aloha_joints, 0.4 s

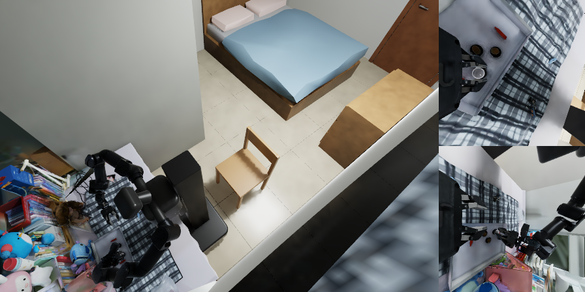R joints -68 -68 124 -94 -47 -35 34, 307 -182 157, 1 91 -42, 100 -1 0, 43. L joints -64 10 -109 -47 6 -26 -62, 391 13 35, -36 -21 -91, -50 86 0, 29. Camera -88 562 1846, -31 -41 -86, -80 60 0
[-1.118, 0.181, -1.899, -0.823, 0.110, -0.462, -1.084, 0.28, -1.186, -1.188, 2.159, -1.646, -0.819, -0.615, 0.585, 0.41]

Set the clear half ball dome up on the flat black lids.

[-1.123, 0.188, -1.899, -0.842, 0.111, -0.452, -1.084, 0.37, -1.186, -1.188, 2.159, -1.646, -0.819, -0.615, 0.585, 0.42]
